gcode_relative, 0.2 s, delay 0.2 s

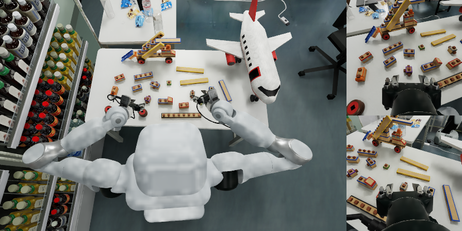R 465 -190 147, 65 26 -71, 37 -93 -1, 61. L 433 152 140, 55 -25 -80, -40 -92 1, 61. Camera -27 -25 1216, 32 -1 -95, -6 -100 -1

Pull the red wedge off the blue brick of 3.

T1 G91 G1 X-14.2 Y6.8 Z-3.5 A-2.0 B4.1 C1.4 S59.7
T2 G91 G1 X-12.4 Y-6.1 Z-3.5 A1.3 B4.4 C-1.7 S59.7
